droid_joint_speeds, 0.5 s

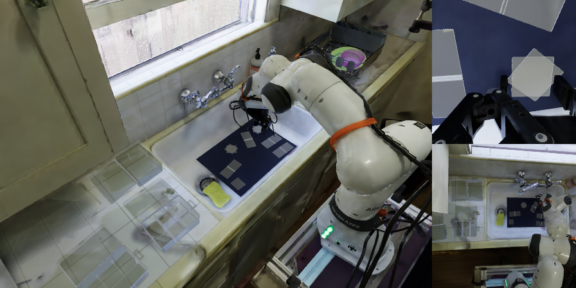R joints -9 76 -24 -74 40 145 49, 605 -336 -146, 1 -4 -100, 99 -13 2, 56. Camera -49 565 868, 51 -46 -73, -67 -74 0

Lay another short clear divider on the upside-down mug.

[-0.01, 0.05, 0.00, 0.05, 0.00, 0.00, 0.01, 0.36]
